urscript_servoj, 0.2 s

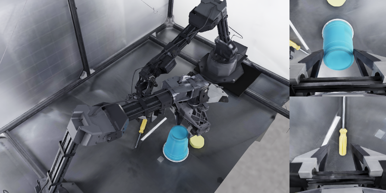R joints -5 27 -5 6 59 -37, 29 32 65, -9 14 -99, 87 50 -1, 39. L joints -18 29 -26 0 93 0, -138 9 152, 3 11 -99, -96 29 0, 56. Camera -390 471 912, 45 -47 -76, -72 -69 0
servoj([-0.0935, 0.4715, -0.0811, 0.0960, 1.0381, -0.6520]) # right
rq_move(80) # right
servoj([-0.3081, 0.5130, -0.4586, 0.0063, 1.6216, -0.0033]) # left
rq_move(5) # left

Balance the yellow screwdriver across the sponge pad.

servoj([-0.1052, 0.5004, -0.0604, 0.1027, 0.9847, -0.6366]) # right
rq_move(77) # right
rq_move(41) # left
